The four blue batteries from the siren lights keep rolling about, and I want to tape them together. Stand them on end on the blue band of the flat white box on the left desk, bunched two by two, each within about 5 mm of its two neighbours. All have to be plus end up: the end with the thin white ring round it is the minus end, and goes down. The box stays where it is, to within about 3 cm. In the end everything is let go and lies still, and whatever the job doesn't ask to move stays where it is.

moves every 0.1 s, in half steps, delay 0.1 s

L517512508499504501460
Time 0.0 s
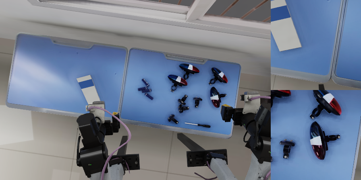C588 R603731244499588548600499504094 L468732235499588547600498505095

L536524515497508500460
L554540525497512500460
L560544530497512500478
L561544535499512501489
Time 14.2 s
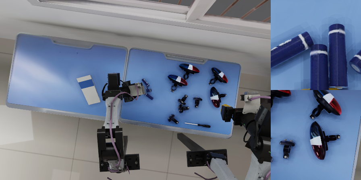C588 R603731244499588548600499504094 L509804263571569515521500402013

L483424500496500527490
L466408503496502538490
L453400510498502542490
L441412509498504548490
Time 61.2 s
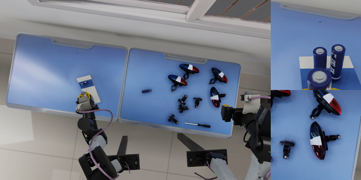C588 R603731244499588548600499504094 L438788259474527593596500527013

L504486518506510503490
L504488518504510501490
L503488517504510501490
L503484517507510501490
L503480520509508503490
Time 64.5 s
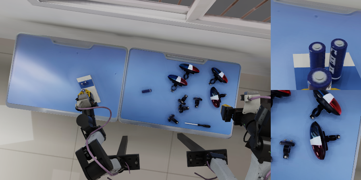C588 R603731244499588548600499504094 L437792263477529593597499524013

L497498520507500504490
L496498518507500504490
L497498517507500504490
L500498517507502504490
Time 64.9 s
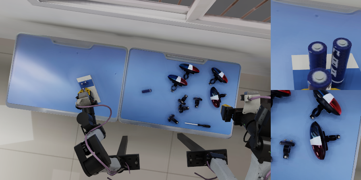C588 R603731244499588548600499504094 L436794265477528593597499524013

L500502514506502503490
L500502511
L503502508
L503502506
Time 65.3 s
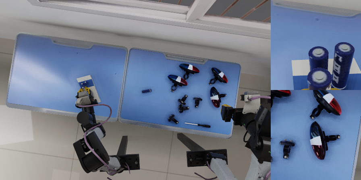C588 R603731244499588548600499504094 L436794266477526594597500524013

L503502506
L503502506
L503502506
L503502506
L504502504
L506502503
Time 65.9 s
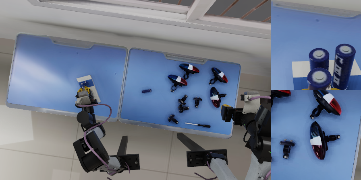C588 R603731244499588548600499504094 L436794266477525594597500524013

L504502501
L504502501
L503502500
hold
hold
L503502500
L504502501
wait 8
L501496501
L503492503
L504494504
L504496504
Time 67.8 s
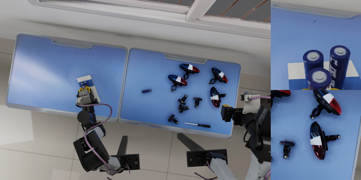C588 R603731244499588548600499504094 L437794267478525594597500523013

L503500503
L500502500
hold
hold
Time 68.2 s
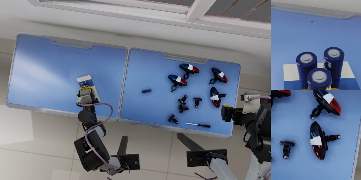C588 R603731244499588548600499504094 L438794267478525594597500523013

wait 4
L500500500500500500522
L501500499500500500522
L500500500500500500517
hold
L500496492
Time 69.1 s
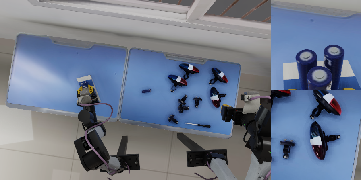C588 R603731244499588548600499504094 L438795267478526594597500523033

L497494483500498500500
L502490469
L508484460500496500500
L515462450
L522448446
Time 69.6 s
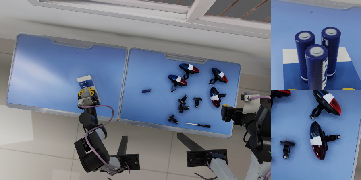C588 R603731244499588548600499504094 L440796262478529593597499523033

L522438460497492503500
L518438476490486499500
L518450484482482496500
L521470481473480490500
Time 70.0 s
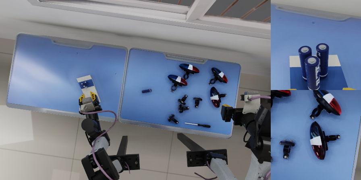C588 R603731244499588548600499504094 L443785258474527593596500527033

L522470480464474485500
L524460479459466482500
L529452476457462481500
L528460469453458479500
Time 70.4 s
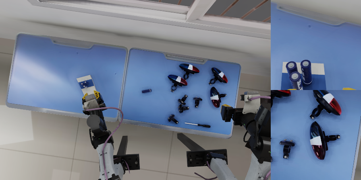C588 R603731244499588548600499504094 L450771260468538587593498536033

L525484457447456477500
L526494450446454475500
L529494447449454475500
L532496450452454475500
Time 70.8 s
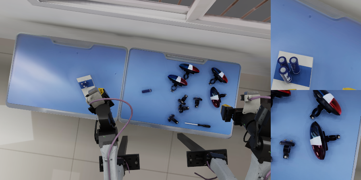C588 R603731244499588548600499504094 L457764260461555574587496549033

L535502450453454476500
L538504447456454476500
L539502446459454476500
L539500446460456475500
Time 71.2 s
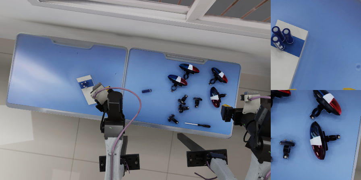C588 R603731244499588548600499504094 L467762259460575552575495565033

L540502447463456475500
L543502447464456474500
L549504447466458472500
L552506450467460468500
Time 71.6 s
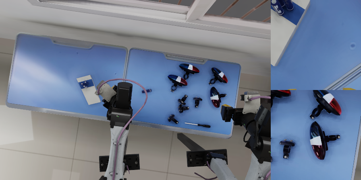C588 R603731244499588548600499504094 L474761258462585536563495577033

L555506450469460466500
L556508451470462465500
L559508454470462465500
L560510456471462464500
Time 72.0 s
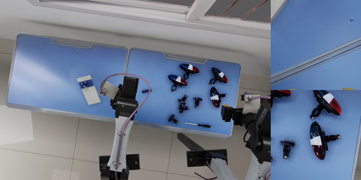C588 R603731244499588548600499504094 L483762257473594521548495588033

L560512458474462464500
L560514458476464462500
L560516458478464462500
L560518464480464461500
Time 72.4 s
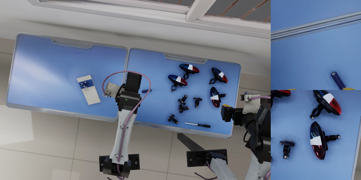C588 R603731244499588548600499504094 L493765255490599509529494596033

L559524468483464461500
L558532470483464461500
L556544474484466459500
L555548478488466458500
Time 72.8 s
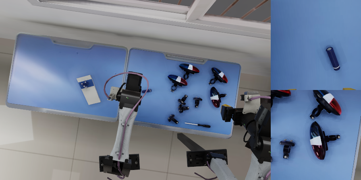C588 R603731244499588548600499504094 L502770253508600503511496599033

L555552487492464456500
L558552492498464456500
L555546506502468460500
L547536518507472467500
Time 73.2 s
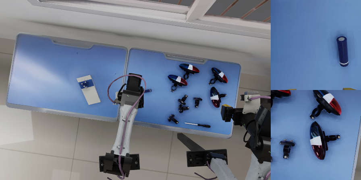C588 R603731244499588548600499504094 L508782251524597500497501600033

L541524524510478473500
L533522518507482476500
L524514507503488483500
L518514504500492489500
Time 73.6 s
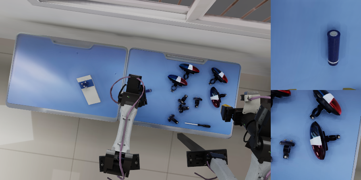C588 R603731244499588548600499504094 L514789255536593508485497599033

L514514503497496492500
L510520498494496494500
L508524491491498494500
L507522490491498494500
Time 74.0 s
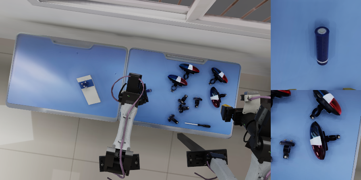C588 R603731244499588548600499504094 L515790259538592511482495598033

L508520489491498494500
L507520487491498497500
L506518486491500497500
L505512483491500497500
